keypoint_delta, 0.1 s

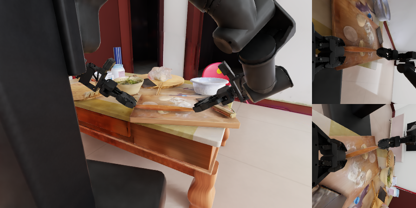R 185 305 683, -76 57 32, 38 -2 93, 0. L -108 302 719, 83 56 -8, -11 2 -99, 0. Camera 363, 0 39 92, 100 0 0

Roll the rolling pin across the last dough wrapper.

R497502476499502497499502497 L497501476499502496499503496
